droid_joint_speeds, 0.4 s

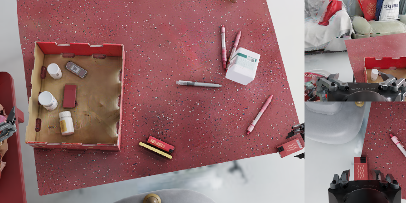R joints 20 3 -101 96 2 11 -38, 216 -429 22, -5 25 -97, 98 21 1, 54. L joints 101 -41 -54 -126 -52 32 1, 425 334 242, 80 -20 -56, -24 -97 0, 101. Camera 110 0 1279, 24 -4 -97, -18 -98 0

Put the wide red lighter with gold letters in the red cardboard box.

[-0.01, 0.02, 0.00, -0.01, 0.01, 0.00, 0.01, 0.80, 0.00, 0.00, 0.00, 0.00, 0.00, 0.00, 0.00, 0.00]
